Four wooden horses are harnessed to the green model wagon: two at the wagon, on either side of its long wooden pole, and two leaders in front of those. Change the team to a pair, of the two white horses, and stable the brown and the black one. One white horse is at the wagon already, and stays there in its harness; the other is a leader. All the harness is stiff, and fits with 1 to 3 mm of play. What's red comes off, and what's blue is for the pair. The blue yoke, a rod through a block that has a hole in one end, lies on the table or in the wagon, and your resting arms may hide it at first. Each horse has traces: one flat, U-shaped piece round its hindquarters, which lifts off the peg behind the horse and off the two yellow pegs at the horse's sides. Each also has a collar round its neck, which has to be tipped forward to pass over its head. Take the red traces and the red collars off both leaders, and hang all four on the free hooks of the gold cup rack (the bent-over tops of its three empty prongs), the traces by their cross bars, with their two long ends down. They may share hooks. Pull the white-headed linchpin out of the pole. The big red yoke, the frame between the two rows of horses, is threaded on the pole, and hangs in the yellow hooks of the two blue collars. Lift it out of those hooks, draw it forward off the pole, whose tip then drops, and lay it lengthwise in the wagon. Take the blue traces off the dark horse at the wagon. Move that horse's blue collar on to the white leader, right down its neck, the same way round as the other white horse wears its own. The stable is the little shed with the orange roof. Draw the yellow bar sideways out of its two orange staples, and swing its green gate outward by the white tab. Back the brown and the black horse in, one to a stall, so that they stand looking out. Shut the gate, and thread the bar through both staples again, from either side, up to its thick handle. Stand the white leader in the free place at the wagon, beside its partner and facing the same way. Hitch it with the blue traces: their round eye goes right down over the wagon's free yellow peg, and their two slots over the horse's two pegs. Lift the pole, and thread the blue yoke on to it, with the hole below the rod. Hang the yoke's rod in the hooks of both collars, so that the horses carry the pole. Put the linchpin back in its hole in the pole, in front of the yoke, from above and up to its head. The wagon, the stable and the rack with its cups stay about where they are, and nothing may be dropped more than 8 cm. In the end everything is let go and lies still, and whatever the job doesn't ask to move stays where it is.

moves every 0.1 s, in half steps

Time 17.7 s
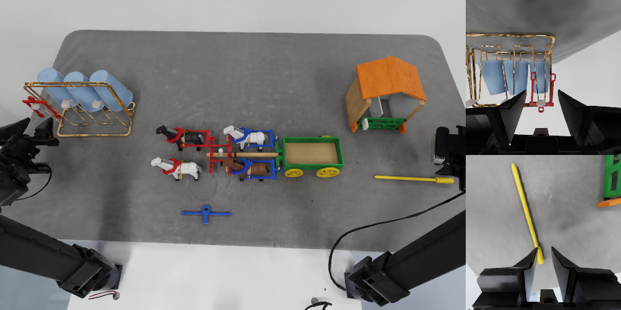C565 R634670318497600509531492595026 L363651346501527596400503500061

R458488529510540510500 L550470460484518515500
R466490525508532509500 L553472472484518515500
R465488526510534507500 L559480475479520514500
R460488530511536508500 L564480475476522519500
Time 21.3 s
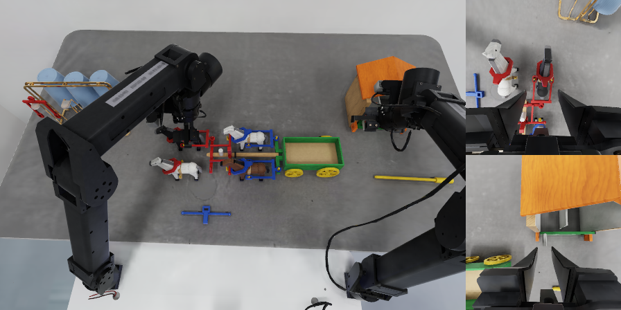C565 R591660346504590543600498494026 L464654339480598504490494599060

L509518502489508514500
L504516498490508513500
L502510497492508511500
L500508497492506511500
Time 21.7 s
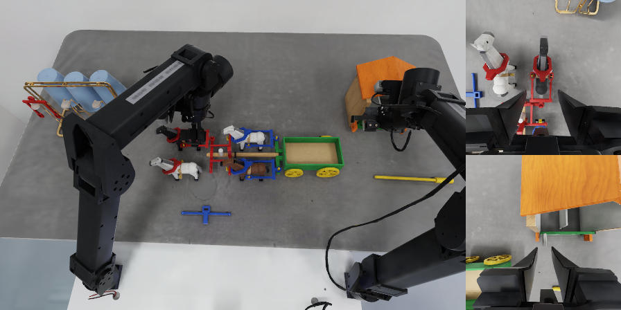C565 R591660346504590543600498494026 L467657340476597501494497600060

L500508497492506511500
L498510496492506511500
L498510496492506511500
L496506495493504510500
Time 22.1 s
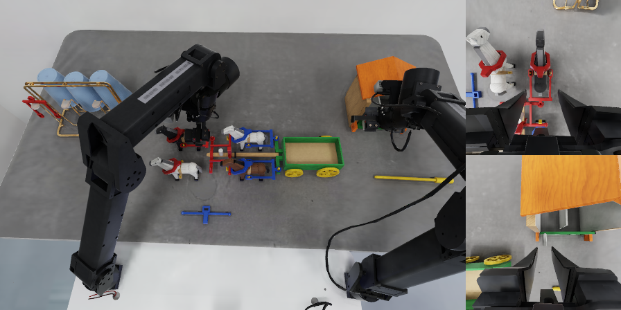C565 R591660346504590543600498494026 L469659341474596499496500600060

L492502494494504508500
L489500492497502508500
L488500493498502506500
L489500494498502506500
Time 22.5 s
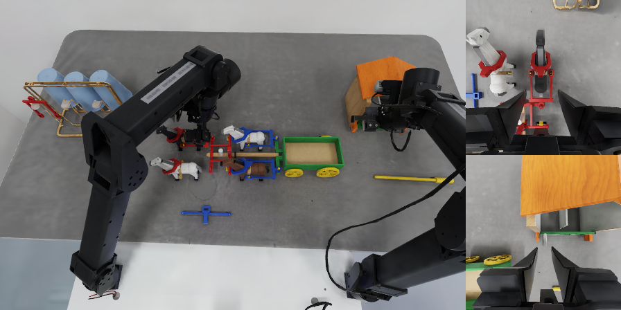C565 R591660346504590543600498494026 L469660341472596498497501600060

L491496496
L492496494
L495498496
hold
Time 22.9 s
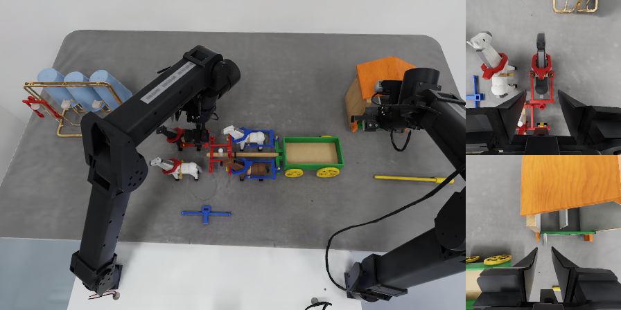C565 R591660346504590543600498494026 L468659341471596498498501600060

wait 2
R501512508 L496512499
R502524514 L493524500
R502528514 L495526504
R502524511 L495522506
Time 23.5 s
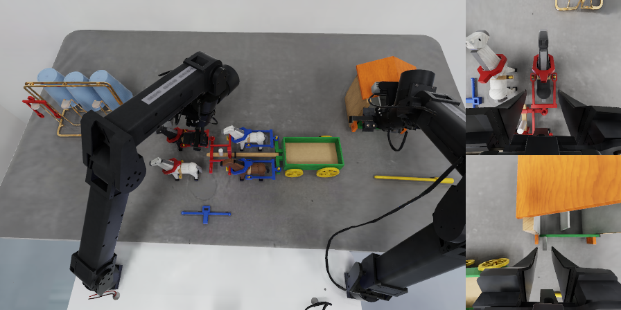C565 R591664348504590544600498494026 L467663339470595497498502600060

R500520510 L495518506
R501518508 L495516506
R501518508 L497516508
R501514506 L498512506
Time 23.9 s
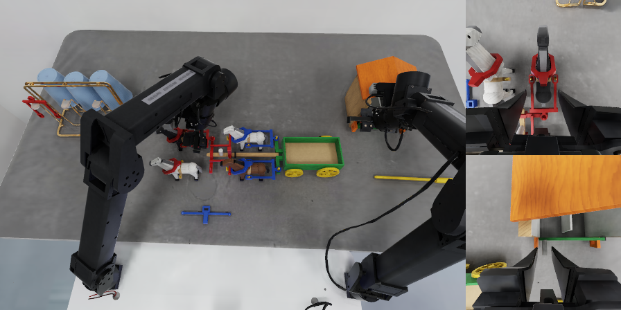C565 R592667350504590544600498494026 L466666340470595498498502600060

R501512506 L496510505
R499512504 L496510505
R500512503 L495508506
R500510503 L496506505
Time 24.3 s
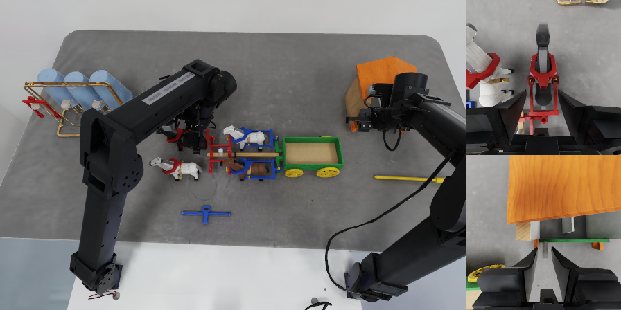C565 R592668351504590544600498494026 L466668340470595498498502600060

R502508501 L498504506
R500506500 L499502504
R500504500 L499502504
R500504500 L499502504
R500504500499502502475 L499502504501500498481
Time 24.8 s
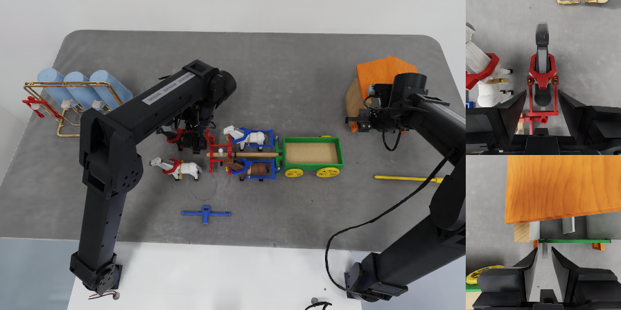C565 R592669351504590544600498494019 L466668340470595498498501600056

R500504500499502502475 L498500503498500499481
R500502500500500500488 L499500502498500499490
R500500500500500500493 L500500500498498499491
R500500500500500500492 L501502498498500499491
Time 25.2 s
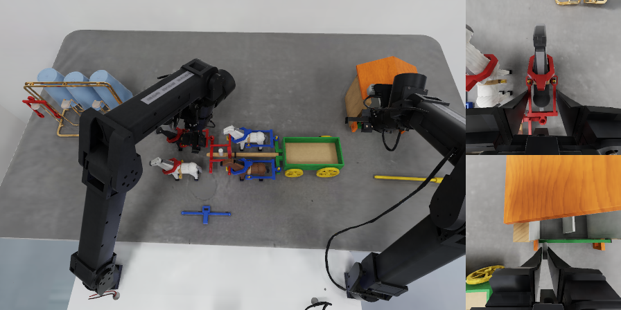C565 R591669351504590543600498494009 L465668340471596498498501600051

R500500500500500500492 L501502498498500499491
hold
hold
hold
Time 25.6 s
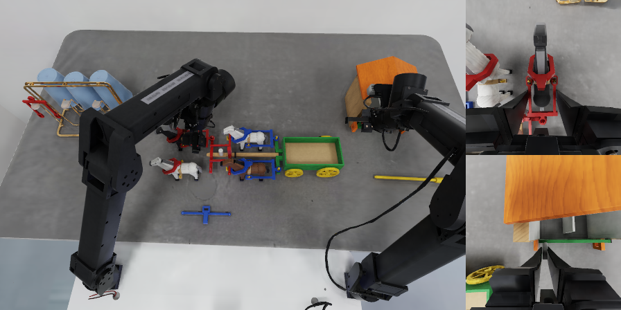C565 R591669351504590543600498494009 L465668340471596498498502600051

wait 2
R504500485500484500492 L500490500
R506500469500470500492 L500478500
R510500460500460500492 L500472500
R513500460501458498492 L500470497
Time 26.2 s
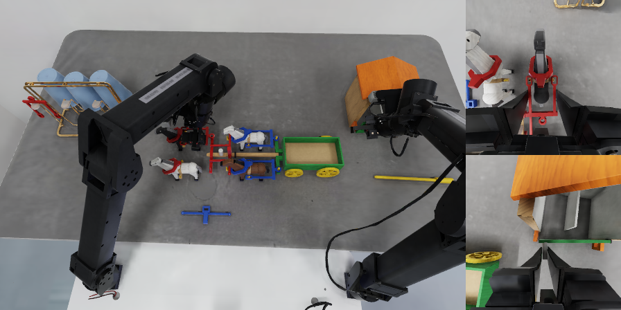C565 R592669346496590544599498512009 L466664341471596498498502600051

R516500459501458498492 L504462495
R518500459500458497492 L510454497
R520500460500458497492 L514448495505500496490
R522500461500456497492 L516448492509498494490
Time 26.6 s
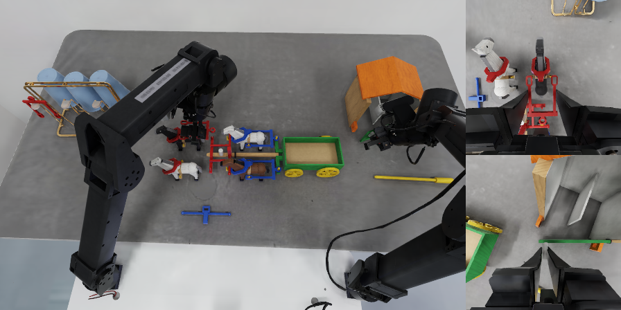C565 R596669339485590542593498537009 L467656341472596499499500600051

R526500462500456497492 L509456494512496491490
R528500463498456499492 L502466494512496491490
R530500467500458497492 L475474486516488485490
R531500468500458497492 L453476480522478477490
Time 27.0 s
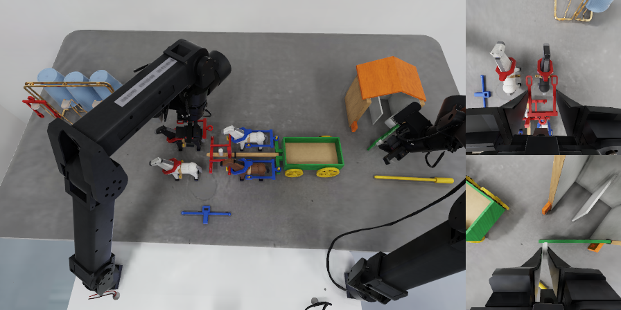C565 R600669333475590536580498561009 L464650337479598505494494600051

R533500470500458497492 L444474488530474470490
R536500472500456497492 L448478493531474468490
R536500475500458497492 L448484499530474470490
R537500478500458497492 L447486500530474470490
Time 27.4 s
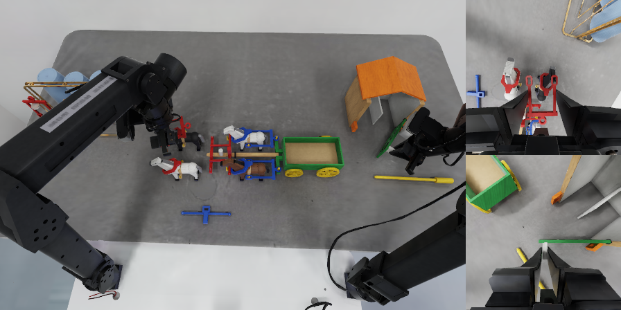C565 R607669329466590528561498579009 L452647333494598519474480594051

R539500482500458497492 L448486503530474470490
R540500483500458497492 L448486503530474470490
R541500486501458498492 L448486506530474470490
R540500487501458498492 L447488508530476473490
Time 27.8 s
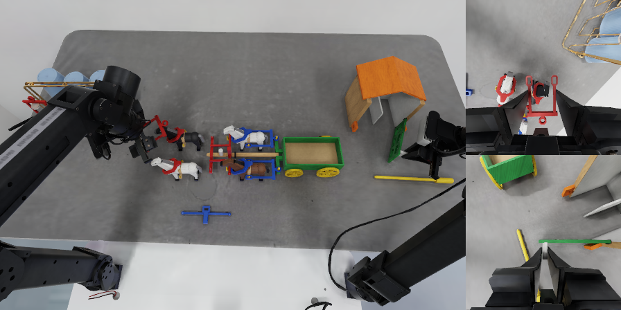C565 R614669327460590518538499593009 L440646332506594534454472584051

R540500490501458498492 L447488510530476473490
R540500493501456498492 L446488512532476471490
R540500497501458498492 L446486515532476471490
R538498499501460498492 L446486515532476471490
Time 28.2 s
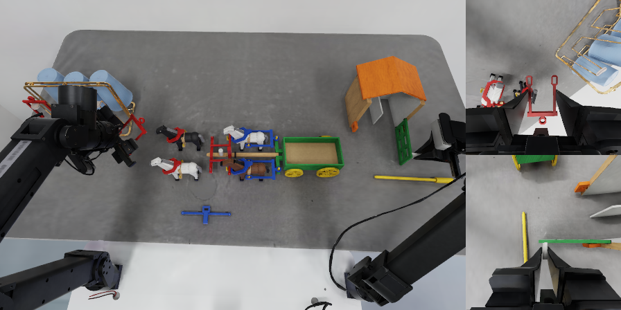C565 R621669326457590507512499599009 L428646331513585551435469570051

R534500501501464498492 L447486518532476471490
R532500501501468498492 L446488519533478472490
R519500502501480498492 L444488521533478472490
R508500499500492500492 L444486521533478472490
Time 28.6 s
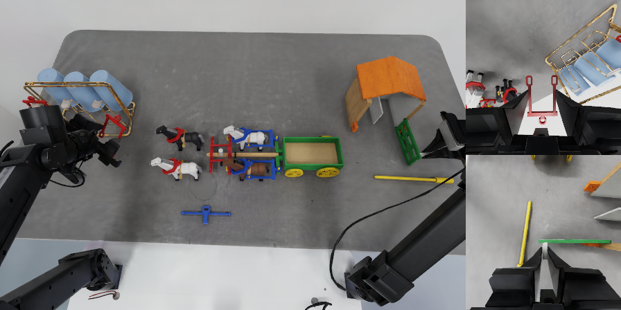C565 R626669327456590500496498600009 L416647333517573566419472552051

L445486524533478472490
L444486525535476474490
L442486527534476475490
L441486528534476475490
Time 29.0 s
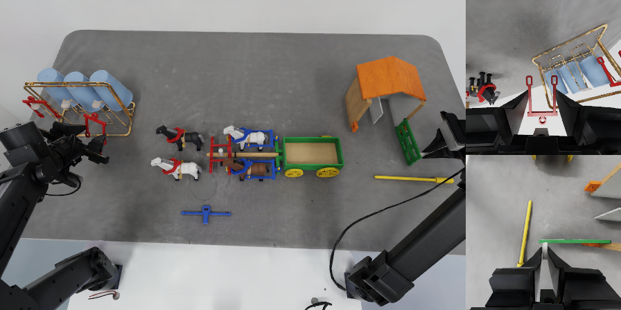C565 R626669327456590500495498600009 L404649336515559579408480533051

L440488530534478475490
L442490531536478475490
L446488532535478476490
L452484531532482481490
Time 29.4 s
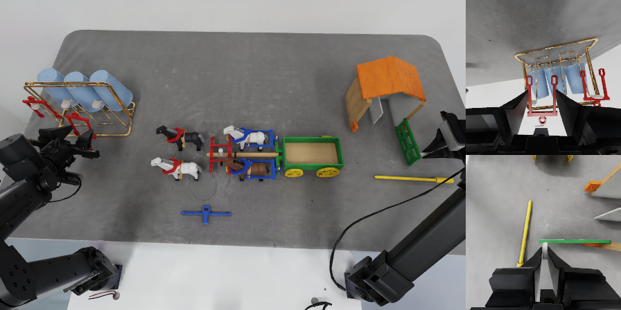C565 R626669327456590500495498600009 L393652340509544589401492514051

L461482526526486485490
L472484521523490490490
L478486519519492492490
L482486517518494493490
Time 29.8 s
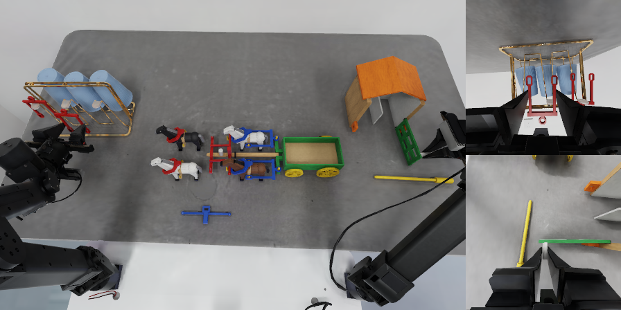C565 R626669327456590500495498600009 L387653344505535594400499506051

L488486513514494495490
L490486510512496497490
L488488509512496497490
L487490510512496497490
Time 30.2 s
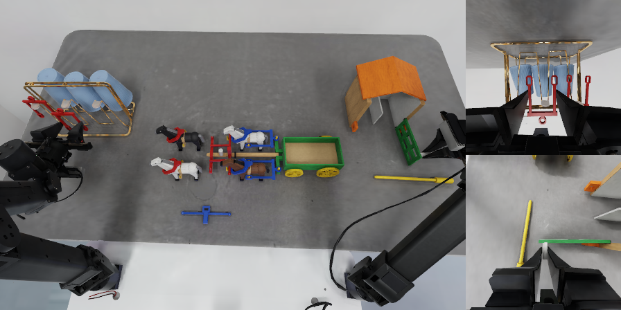C565 R626669327456590500495498600009 L384654345503531595400502502051

L487488510512496497490
L492486507510496497490
L498482503507498500490
L500484503506500502490
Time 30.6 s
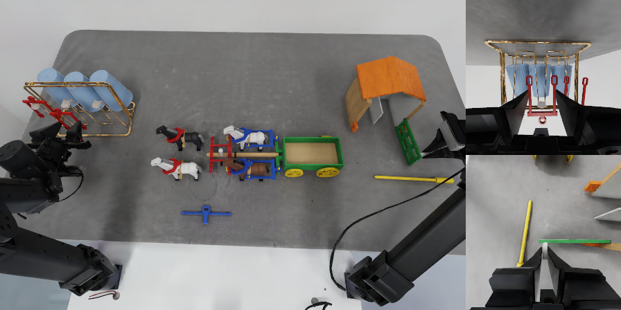C565 R626669327456590500495498600009 L383654346501529596400505500051

L502484504506502502490
L502486504506502502490
L503486502506502502490
L503488502
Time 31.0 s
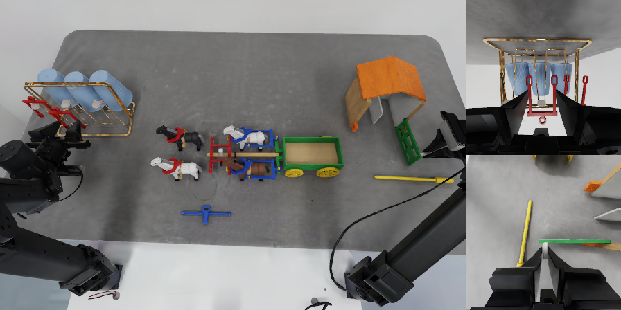C565 R626669327456590500495498600009 L383653346501527596400504500051

L502492501
L502496501
hold
hold
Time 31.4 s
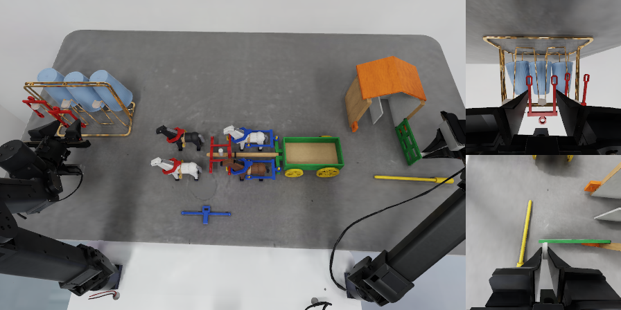C565 R626669327456590500495498600009 L383653346502526596400504501051

hold
hold
R500500500500500500515 L502498511
R500500500500500500515 L502498524499500502490
R496498499500498500512 L500500533
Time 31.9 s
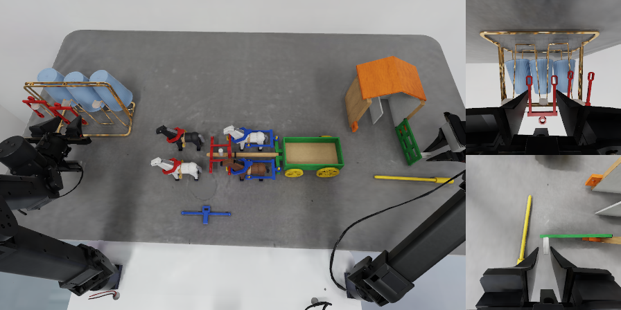C565 R629669326458591501496497600022 L384651349503525597400503502051

R482496501 L497506530
R489484502502498501500 L498508523
R497474500504500498500 L498506516
R506472499508500496500 L497504510
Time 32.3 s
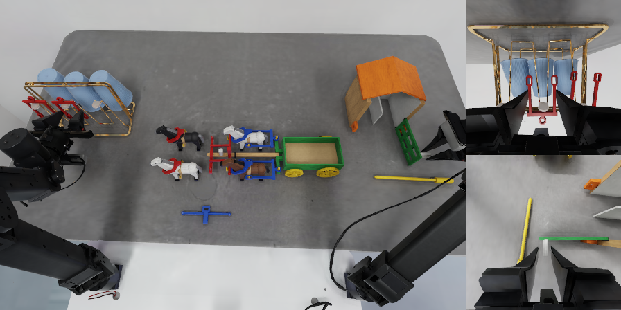C565 R628667327459591501495496600023 L384652354502526597400503502051

R507474500508500496500 L498504509
R504480501505500496500 L497506508
R503482502505498496500 L497506508
R503484502 L498506506
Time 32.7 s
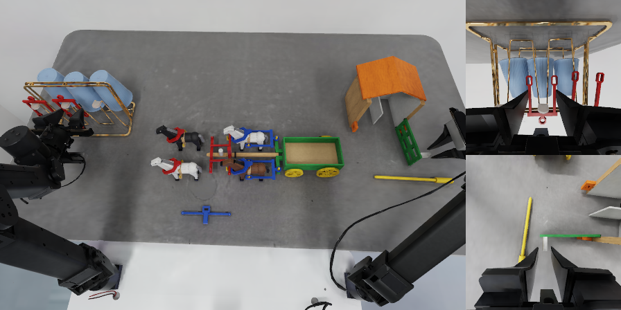C565 R629664327461592504495494600023 L384652355502526597400503502051

R503488502 L499510504
R498492499 L499514504
R497496498 L498510503
R497496498 L496504502
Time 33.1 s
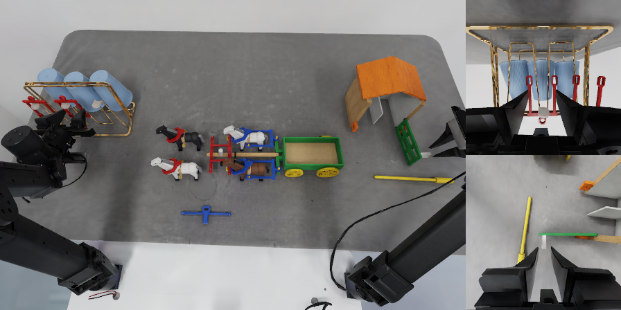C565 R630663327462592505494493600023 L384653355502527596400503502051

R498496499 L496502502
R498496499 L497504500
L497502500
hold
